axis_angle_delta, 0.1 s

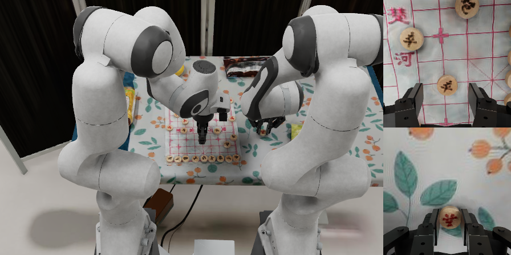R 377 -201 26, 0 0 -100, -2 -100 0, 22. L 343 21 37, 1 0 -100, -100 0 -1, 48. Camera -521 33 1162, 62 2 -78, 2 -100 0

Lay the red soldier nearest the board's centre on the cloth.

right position: 0.0 0.0 -0.1; rotation: -0.74 -0.51 0.44 0.4; gripper: 0.0
left position: -0.1 -0.2 -0.9; rotation: -0.51 0.86 -0.07 0.6; gripper: 4.8
